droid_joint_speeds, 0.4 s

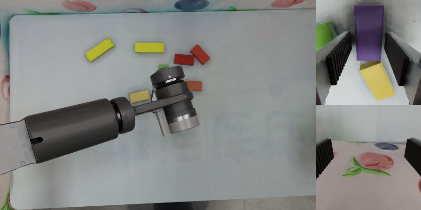R joints -34 99 103 -99 146 -147 59, 468 -395 329, 3 -3 -100, 100 1 3, 75. L joints 3 96 27 -70 -97 64 29, 478 56 19, 0 0 -100, -97 24 0, 39. Camera 411 87 737, 5 -3 -100, -4 -100 3

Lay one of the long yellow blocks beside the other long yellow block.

[0.00, 0.00, 0.00, 0.00, 0.00, 0.00, 0.00, 0.00, -0.02, 0.00, -0.04, 0.00, -0.01, 0.04, 0.00, 0.44]
